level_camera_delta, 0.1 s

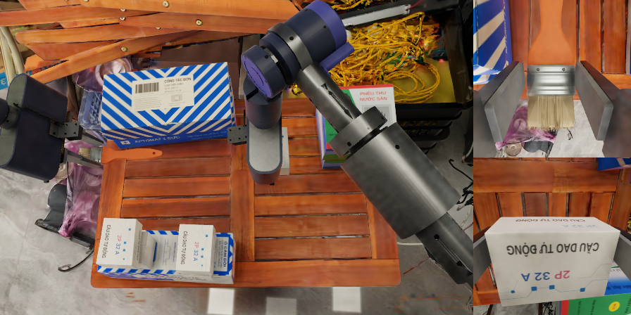R -2 725 305, 0 99 12, 1 -12 99, 80. L -319 753 319, 46 89 1, 2 0 -100, 36. Camera 884, -7 93 37, 100 7 0

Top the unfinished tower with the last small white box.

R456472443498500500459 L500500500500500500464
